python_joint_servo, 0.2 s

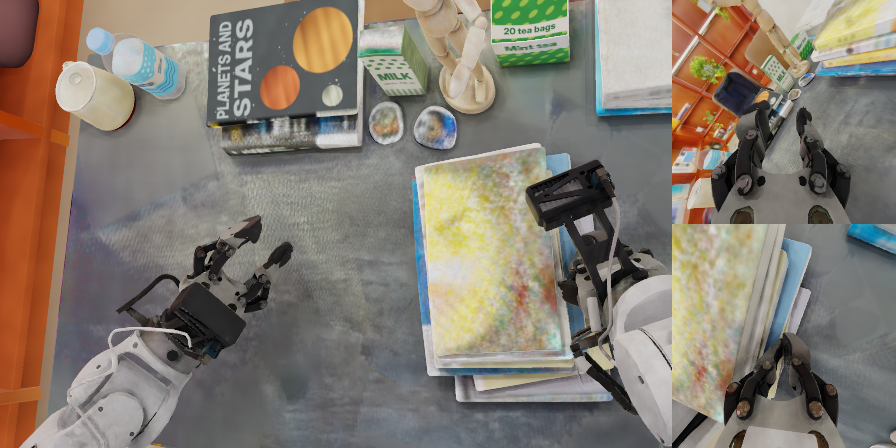R joints -89 -54 77 -116 -50 2 69, 364 -198 61, 39 33 -86, 42 -90 -15, 0. L joints 102 -46 -64 -111 102 4 8, 371 137 140, 78 -60 -18, -57 -55 -61, 34. Camera 300 -203 754, 13 38 -91, 6 -92 -38
right.servo_j([-1.550, -0.941, 1.346, -2.029, -0.870, 0.036, 1.205])
right.gripper.move(0.000)
left.servo_j([1.787, -0.811, -1.115, -1.945, 1.782, 0.062, 0.148])
left.gripper.move(0.034)

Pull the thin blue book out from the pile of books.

right.servo_j([-1.515, -0.885, 1.384, -2.073, -0.809, -0.027, 1.259])
left.servo_j([1.750, -0.812, -1.082, -1.890, 1.844, 0.067, 0.211])
